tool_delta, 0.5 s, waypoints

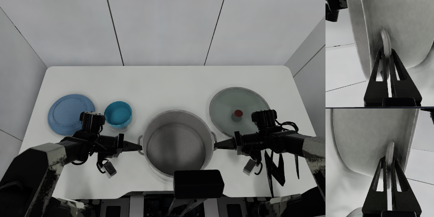R 194 668 207, -95 32 -1, -32 -95 4, 8. L -74 669 199, 94 33 0, -33 94 -5, 8. Camera 764, 1 88 47, 100 -1 0

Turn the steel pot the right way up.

R500494502502499496492 L496503501499499504492
